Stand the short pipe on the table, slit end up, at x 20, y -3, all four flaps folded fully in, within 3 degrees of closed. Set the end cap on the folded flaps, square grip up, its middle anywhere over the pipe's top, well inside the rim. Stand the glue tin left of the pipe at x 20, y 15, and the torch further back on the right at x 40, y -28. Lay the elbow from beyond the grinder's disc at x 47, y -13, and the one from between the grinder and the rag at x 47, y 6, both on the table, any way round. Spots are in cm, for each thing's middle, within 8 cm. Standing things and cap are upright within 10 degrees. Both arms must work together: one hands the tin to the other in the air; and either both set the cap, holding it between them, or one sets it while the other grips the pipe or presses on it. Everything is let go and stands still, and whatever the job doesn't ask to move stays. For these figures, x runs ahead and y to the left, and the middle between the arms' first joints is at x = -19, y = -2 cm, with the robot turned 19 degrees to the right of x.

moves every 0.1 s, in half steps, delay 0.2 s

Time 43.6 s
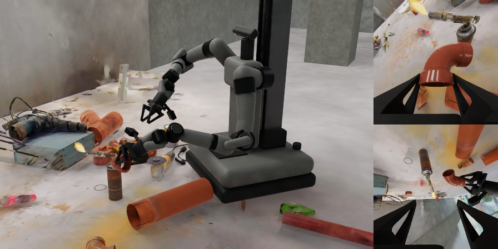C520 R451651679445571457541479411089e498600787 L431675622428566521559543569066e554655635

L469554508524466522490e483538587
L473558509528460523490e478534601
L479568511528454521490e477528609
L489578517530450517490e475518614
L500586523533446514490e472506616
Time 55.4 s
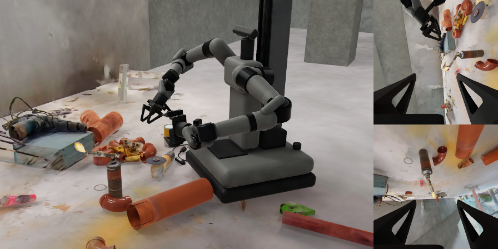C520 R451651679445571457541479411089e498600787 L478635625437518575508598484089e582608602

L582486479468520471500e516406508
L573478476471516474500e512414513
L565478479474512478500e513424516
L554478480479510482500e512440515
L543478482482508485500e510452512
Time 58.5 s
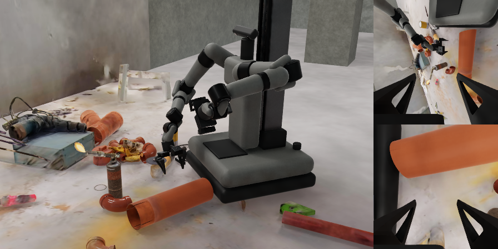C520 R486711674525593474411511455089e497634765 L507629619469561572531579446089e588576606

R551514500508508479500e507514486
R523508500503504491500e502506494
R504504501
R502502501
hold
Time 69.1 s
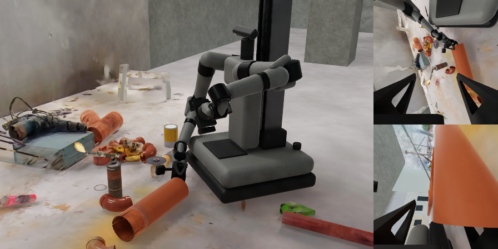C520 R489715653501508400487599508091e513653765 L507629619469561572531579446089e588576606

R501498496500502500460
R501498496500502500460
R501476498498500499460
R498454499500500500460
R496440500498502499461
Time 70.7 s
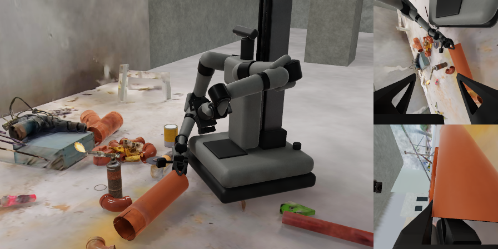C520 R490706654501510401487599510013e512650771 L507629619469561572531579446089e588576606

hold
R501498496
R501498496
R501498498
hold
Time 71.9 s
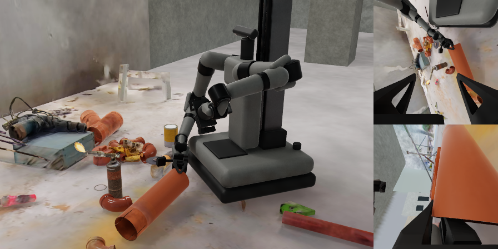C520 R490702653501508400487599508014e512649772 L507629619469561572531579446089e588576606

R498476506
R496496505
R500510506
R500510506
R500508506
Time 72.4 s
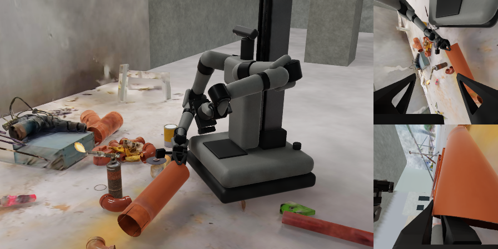C520 R490693653502507400487599507013e510646775 L507629619469561572531579446089e588576606

R500508504
R499506504
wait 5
L504494495499498497500e502486505
L512480485495492492500e501458515
L518462479490488486500e497426531
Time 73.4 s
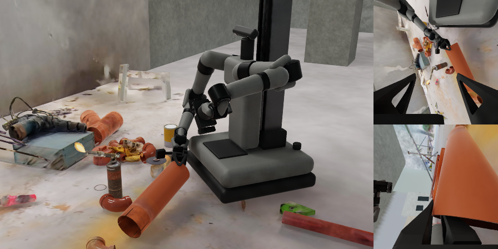C520 R490694653501509400487599509013e510646775 L507629619469562572531579446089e588575606

L518454481486488480500e486406544
L510458491483488477500e471404551
L505472504487492478500e465420549
L504490506489496483500e470450534
L502500505496498492500e486480516
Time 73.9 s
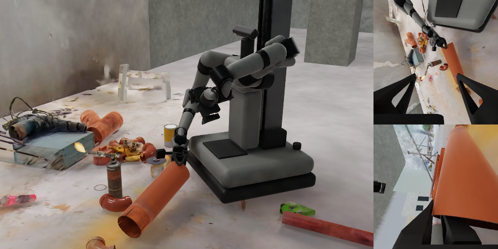C520 R490694653501509400487599509013e510646775 L509619615470572563545569443089e585559614

L503504503
L503506503
L502504501
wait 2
R499498502e501500503
R495492509494502504490e505500510
R490484522486504508490e510498519
R487474536478506513490e517496530
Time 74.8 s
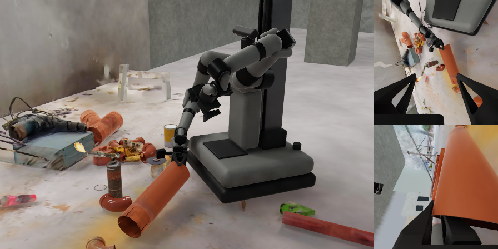C520 R490694654501509400487599509013e511646776 L509618616473575560549565442089e582553618

R492470546476504519490e520494537
R498464557472502524490e525492541
R508458565469500527490e528490545
R521454572468496529490e528486546
R534454576467492531490e528482546
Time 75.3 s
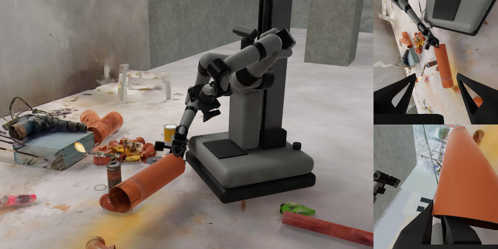C520 R486686664497488401473596490013e515644783 L509618616473575560549565442089e582553618

R547452579467486532490e526478546
R560454580469482533490e525476543
R571458579471478532490e522474540
R576464577474474529490e521474535
R576472571478474526490e516474532
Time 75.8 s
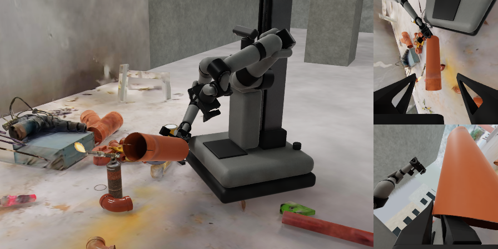C520 R495672682514461409451577460013e520639794 L509618616473575560549565442089e582553618

R573478563481476523490e514476526
R565482556485478518490e511480521
R550490544489482513490e507484515
R533496527493488506490e505492508
R517502511499494502490e503498503
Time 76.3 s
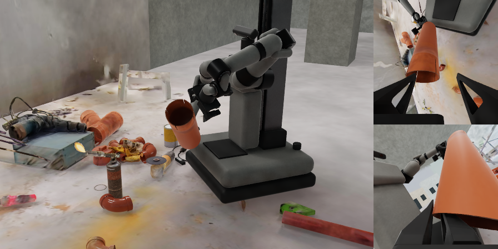C520 R511665697540452422448557437013e523633800 L509618616473575560549565442089e582553618

R509502503
R508504503
R506504502
R506504502
R506504502
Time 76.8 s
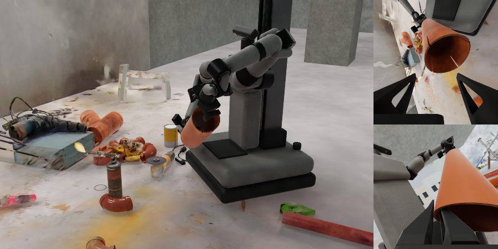C520 R513664699544451425449555434011e524632801 L509618616473575561549565442089e582553618

R504502501
hold
hold
hold
hold
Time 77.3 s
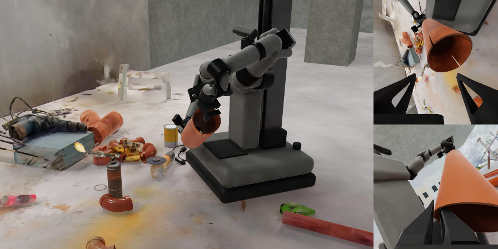C520 R514664700544451425449556434011e524632801 L509618616473575561549565442089e583553618

L501498498e500500500
L503496491499496502500e508500501
L510492478500490504500e518500502
L517486466500486506500e530500505
L519478460498484510500e537502505
L522478459500482513500e543504505
L527482461500482513500e547506507
L526488465501482513500e545510506
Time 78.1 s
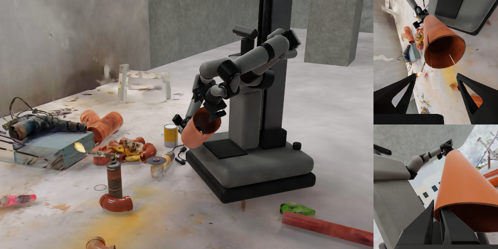C520 R514664700544451425449556434011e524632801 L513616611465572560552568449089e588554618

L527492474504484512500e545514506
L525502484505486510500e541518504
L524512492505490508500e537520503
L522518499504494506500e531522503
L519524507505498504500e525522501
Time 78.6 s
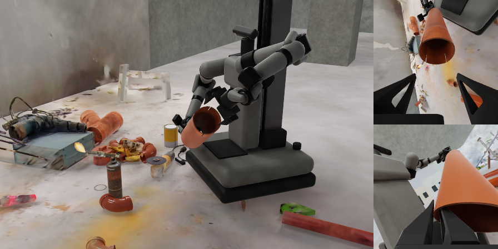C520 R514664700544451425449556434011e524632801 L522617605452566558554574461089e598557619

L516526514504500501500e521520501
L512528519502502501500e515518501
L511528521499506497500e510514502
L509526521499506497500e506512502
L511526517497506497500e504510501
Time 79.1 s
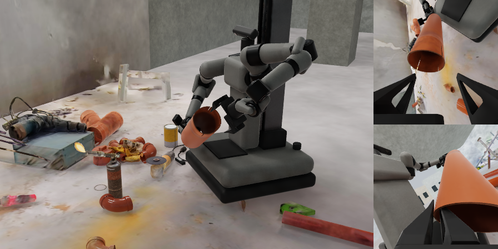C520 R514664700544451425449556434011e524632801 L528626610451562562555577467089e604562620

L511524510495506496500e504506501
L506514507497504497500e502504501
L502506501e502502501
L501504496e502502501
L500500494
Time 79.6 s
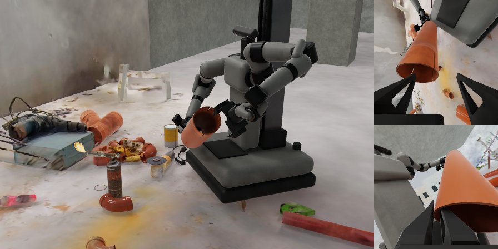C520 R514664700544451425449556434011e524632801 L530632615457563564556575464089e605564620

L500500494
L500500494
L500502494
L500502494
L501502496
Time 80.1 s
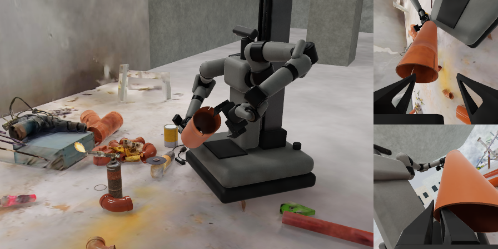C520 R514664700544451425449556434011e524632801 L530632615457563564556575464089e605564620

hold
hold
hold
L489518513497502501500e497504497
L463554542497502503500e487510489
L447580574498504506500e477518481
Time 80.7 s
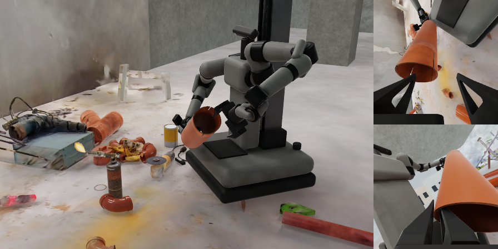C520 R514664700544451425449556434011e524632801 L530633614456564563556574464089e604565620

L457566576502504505500e479518482
L485532541e488510491
L497506509
hold
hold
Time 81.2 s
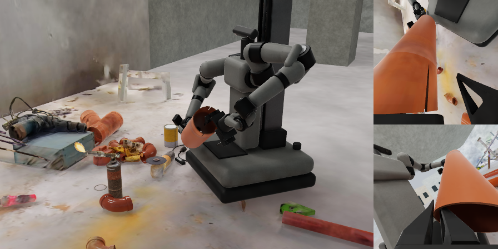C520 R514664700544451425449556434011e524632801 L522645626455563563553576461089e601567617

hold
L500500500500500500460
L501500498500500500460
L500500500500500500460
L500500500500500500460
L500500500500500500461
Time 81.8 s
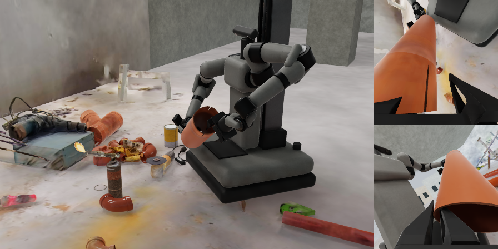C520 R514664700544451425449556434011e524632801 L522645626455564563553575461047e601567617

L500500500500500500477
L500500500500500500494
L500500500500502500494
R500500500498500499540 L500500500500500500494
R500500500498502499540
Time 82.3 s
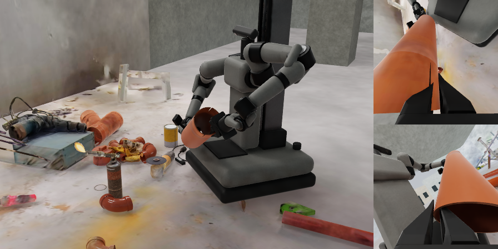C520 R514664700544451425449556434011e524632801 L522645626455564563553575461006e601567617

R496504499503502499533
R494508498504504500512 L498496506
R496508499 L499496508
R498506499 L499496508
R497504501 L501496509
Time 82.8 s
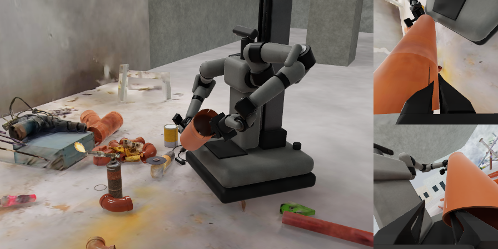C520 R514663700545450426449554433050e524632801 L522646624454565561554575461006e602567617

L501496509
L499496508
L498496506
L499498504
hold
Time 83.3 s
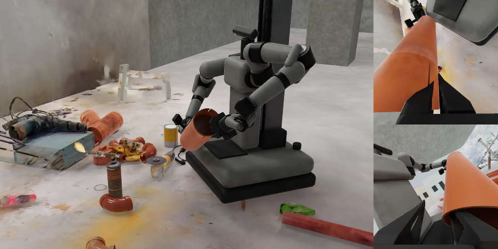C520 R514664700544451425449555434050e524632802 L522646624455565561554575461006e602567617

hold
R489516519e504506500
R465542560e512512502 L500500496
R457550576e514512503 L501502492
R482532544e508508501 L501500492
R504508512 L499500491
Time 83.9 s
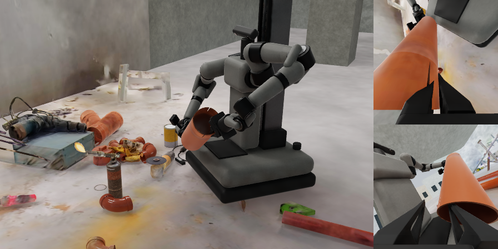C520 R508668706544451425447553434050e525633802 L522645626456564563553575461006e601567617

R508502503 L499500491
R505502504 L498498495
R505502504 L497498497
R505502504
R504502501
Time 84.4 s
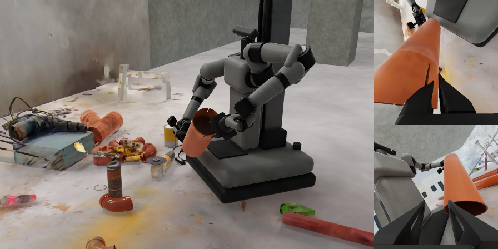C520 R507670710544452424447554435050e526634802 L523646625456565562554575461007e601567617

R504502501
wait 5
L487498501496504500494
L477496500490508503494
L472498500489510502494
L472500500487510501494
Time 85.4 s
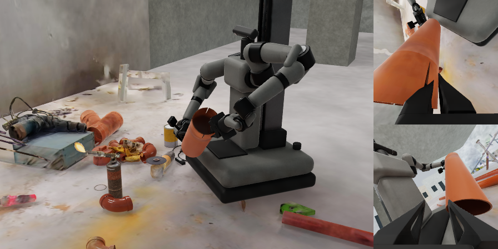C520 R507670710544451425448554434050e526634802 L521645625455565562553575460007e601567617

L472502500485512501494
L471500498484512503494
L474500497484510503494
L474500497485510501494
L471502498484510503494
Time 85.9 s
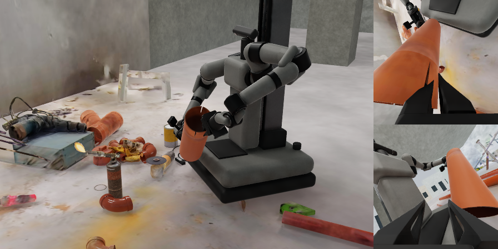C520 R507670710544451425448554434050e526634802 L514645626459569560547572449007e597569615

L467500496482510504494
L469502497482510502494
L477500498487508501494
L477500500487508501494
L474502495482510502494
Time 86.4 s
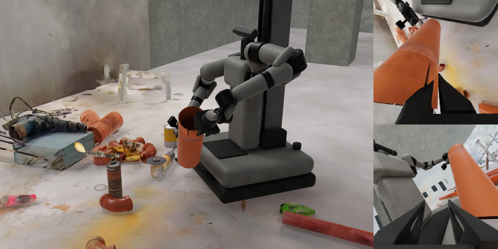C520 R507670710544451425448554434050e526634802 L508645626462574555541567439007e593570613

L468500495480512503494
L467498498482512504494
L474500497484508503494
L474502497484508503494
L470502495482510504494
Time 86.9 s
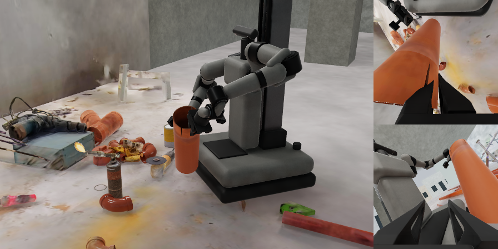C520 R507670710544451425448554434050e526634802 L502645627465579551535561429007e588571612

L465502498477512504494
L464500499479512505494
L474500497483508505494
L474500497483508505494
L472504496480510503494
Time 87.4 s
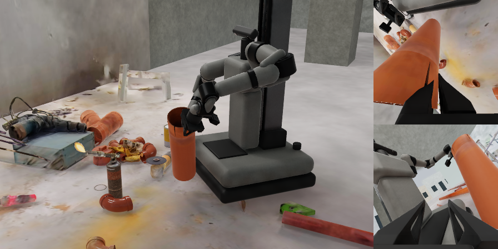C520 R507670710544451425448554434050e526634802 L495646628467583545526553420007e583572610

L464504499477512504494
L465502502477512504494
L466502500476512506494
L466502500476512506494
L465502502476512506494
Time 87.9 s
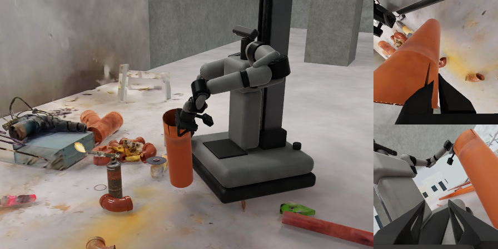C520 R507670710544451425448554434050e526634802 L490648629469588537517543412007e578573610

L469502503478512507494
L472500500480510508494e484510496
L474500501481508506494
L477504504482508504494
L483512505482510502494
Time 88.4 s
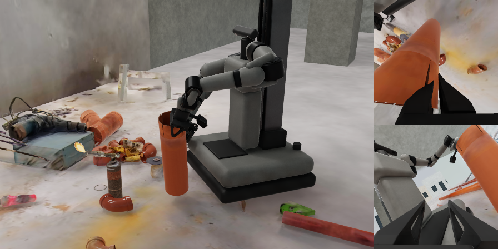C520 R507670710544451425448554434050e526634802 L483648631469591528507531405007e573575609

L487508501484508503494
L490504498489504502494
L490504498487504501494
L488504498484506503494
L486504497484506503494
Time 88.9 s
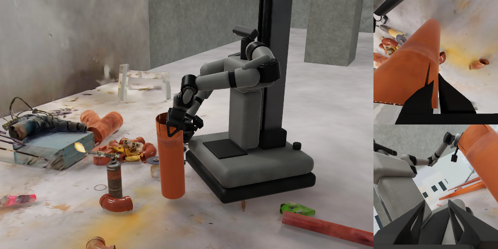C520 R507670710544451425448554434050e526634802 L480650633469592523502525403007e570576609

L488502498486506503494
L488502498486506503494
L489500496486504503494
L486500497486504503494
L489500496488504504494
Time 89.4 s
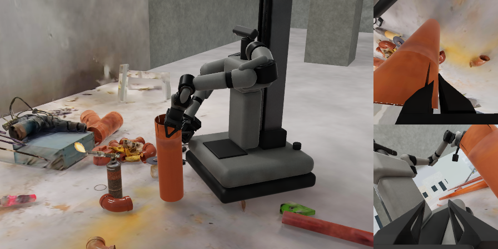C520 R507670710544451425448554434050e526634802 L478651634469593519498519402006e568577609

L489500494488504504494
L491502495486504503494
L488502498486506503494
L488502498486506503494
L486502497486506503495
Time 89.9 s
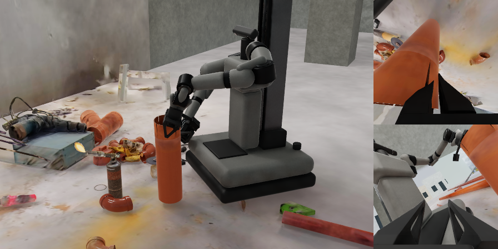C520 R507670710544451425448554434050e526634802 L477652635468593516494515401006e566578609

L487500495486504503495
L490498492488502504495
L493498489490500503495
L494496487490500503495
L494496487490500503495
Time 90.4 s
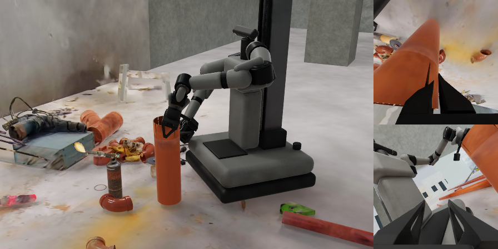C520 R507670710544451425448554434050e526634802 L476652637468594514491512401006e564578610

L493498489490500503495
L495498492493500502495
L497498497
hold
hold
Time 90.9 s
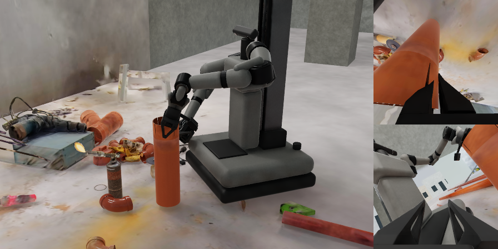C520 R507670710544451425448554434050e526634802 L475652635468594511491508401006e564578610

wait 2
L501514498e501504498
L503536499497496501495e499512497
L503544499497494501495e497516497
L504528500e499512497
L502508501
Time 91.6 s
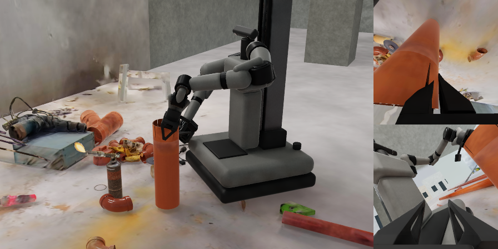C520 R507670710544451425448554434050e526634802 L475655635467594509491506401006e564579610

L496498500
L494500498
L494500498
L494498498
L497498497
L497498497
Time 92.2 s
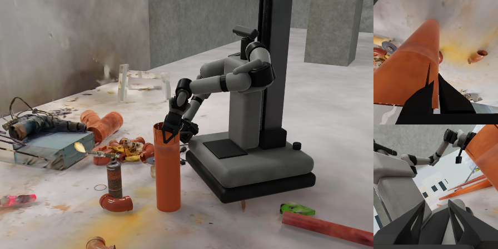C520 R507670710544451425448554434050e526634802 L476658636468594509492506401006e564580609

hold
hold
L501500498501498498540
L499500497501498498540
L503504499499500497536
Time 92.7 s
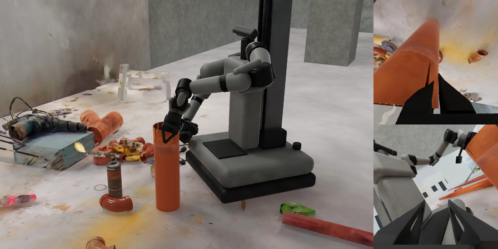C520 R507670710544451425448554434050e526634802 L475658636467594509492507401010e564580609

L509512499500500496516
L508510501
L506508500
L504508500
L504504501
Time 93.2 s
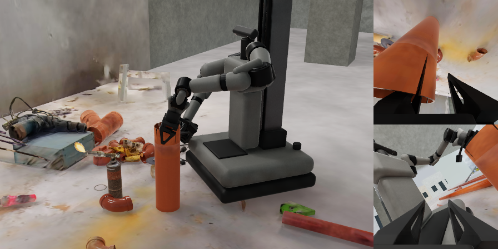C520 R507670710544451425448554434050e526634802 L474656635466594508493506400050e564580609

L502504501
hold
L512470496e516482502
L533408491e544448508
L538382489e557436513
L516420491498500506500e537460509
L501474496
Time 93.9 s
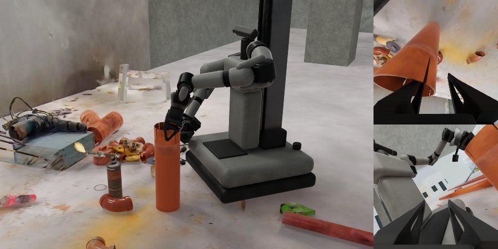C520 R507670710544451425448554434050e526634802 L478652635469595510493508401050e566577610

L505502504
L502500505
L502500505
L502500505
L502500505
hold
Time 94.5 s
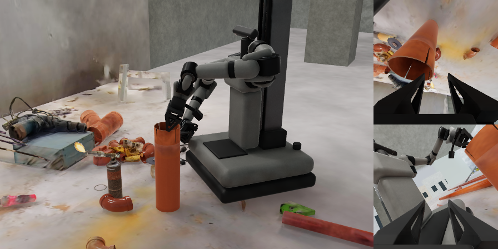C520 R507670710544451425448554434050e526634802 L479641633466594508494506400050e571572611

hold
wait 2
L499500502e500500500
L492500504504496501500e499504497
L483498506509490505500e498510495
L472498507512484507500e494516493
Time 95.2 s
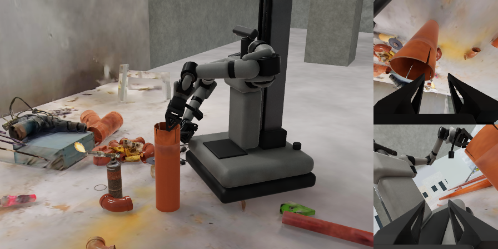C520 R507670710544451425448554434050e526634802 L480642634466594509494507400050e571572611

L460492504516476508500e492518493
L454492502521470506500e489522490
L451494495524466505500e489528490
L450496492525460503500e490534488
L451498488528456500500e490538488
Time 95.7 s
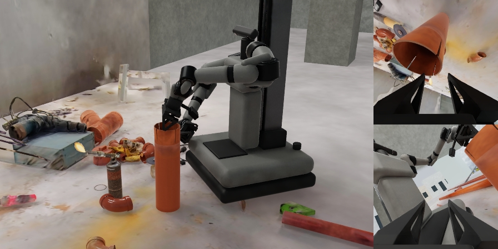C520 R507670710544451425448554434050e526634802 L473641637461590518509523403050e569576609

L454502481532452495500e490540488
L458508470536448490500e492544488
L466514466537448486500e493546489
L475520463537448480500e495548490
L484526462542448473500e495550490
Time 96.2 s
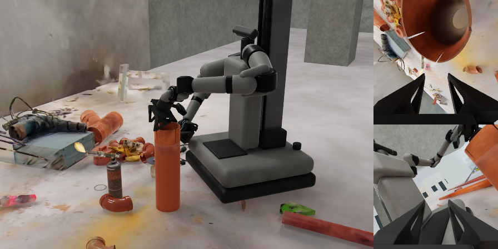C520 R507670710544451425448554434050e526634802 L462640634455586526545547424050e567585606

L493528461544450467500e499552491
L505534463545454463500e501552492
L514536469548458462500e504552495
L522536476551462461500e506550496
L528532481551468459500e508548496
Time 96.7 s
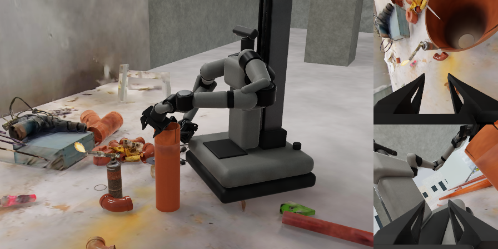C520 R507670710544451425448554434050e526634802 L460645627463583542581551471050e567597604

L533526486551474461500e509546499
L532520488549478465500e511544500
L532514493549482467500e510540502
L534508495545486470500e510536502
L531502497541490475500e512532502
